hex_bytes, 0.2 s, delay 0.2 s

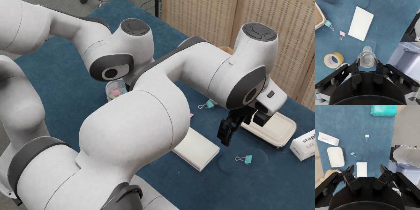R 199 873 618, 0 100 -2, -67 -2 -75, 85. L -52 993 779, 1 100 0, -32 0 -95, 47. Camera 1178, 0 78 63, 100 0 0

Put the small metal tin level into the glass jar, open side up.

8008008008008008000037FC7FF800800800800EC9
